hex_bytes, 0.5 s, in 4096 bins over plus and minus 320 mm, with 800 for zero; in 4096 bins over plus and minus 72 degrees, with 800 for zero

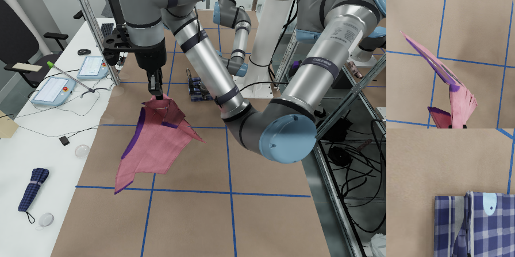R 54 926 951, -7 86 51, -10 -52 85, 12. L -105 413 419, 0 100 0, -7 0 100, 12. Camera 1001, -1 81 58, 100 1 0

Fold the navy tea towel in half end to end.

7FE8057FF800800800FFF800800800800800800FFF
